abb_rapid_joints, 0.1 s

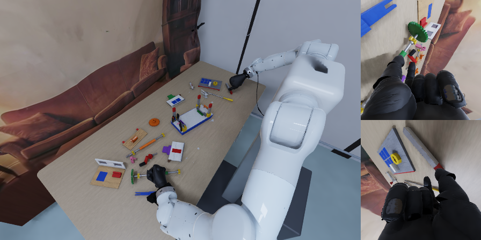R joints -97 -15 63 -70 -99 -18 -52, 355 -481 46, 1 0 -100, -71 -70 -1, 25, tips 8 -132 188, 6 -165 191, -6 -136 119, 4 -135 105, 26 -135 103. L joints 103 -20 -56 -76 89 28 48, 386 423 61, 51 -1 -86, 63 -67 38, 26, tips 16 135 191, 19 172 188, -2 143 106, 14 142 90, 39 133 86. Camera 75 610 843, 39 -54 -75, -81 -59 0
T_ROB_R: MoveAbsJ [-97.0,-14.9,62.9,-70.0,-99.0,-18.3,-52.0], vmax, fine, tool0;
T_ROB_R: g_MoveTo 25.0;
T_ROB_R: Set_thumb [8.4,-131.7,188.3];
T_ROB_R: Set_index [6.5,-164.8,190.7];
T_ROB_R: Set_middle [-5.7,-135.9,118.9];
T_ROB_R: Set_ring [4.1,-134.5,105.0];
T_ROB_R: Set_little [25.6,-135.4,102.9];
T_ROB_L: MoveAbsJ [103.4,-20.0,-55.6,-75.8,88.7,27.5,48.2], vmax, fine, tool0;
T_ROB_L: g_MoveTo 26.0;
T_ROB_L: Set_thumb [15.8,134.8,191.0];
T_ROB_L: Set_index [18.8,171.5,188.1];
T_ROB_L: Set_middle [-1.5,142.6,105.8];
T_ROB_L: Set_ring [14.1,142.3,89.9];
T_ROB_L: Set_little [39.5,133.3,86.0];

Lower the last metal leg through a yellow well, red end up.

T_ROB_R: MoveAbsJ [-96.2,-16.1,62.5,-68.6,-100.4,-18.3,-52.4], vmax, fine, tool0;
T_ROB_R: g_MoveTo 27.5;
T_ROB_R: Set_thumb [8.5,-131.7,188.2];
T_ROB_R: Set_index [6.5,-164.6,190.6];
T_ROB_L: g_MoveTo 28.2;
T_ROB_L: Set_thumb [15.9,134.8,190.9];
T_ROB_L: Set_index [19.0,171.2,187.9];
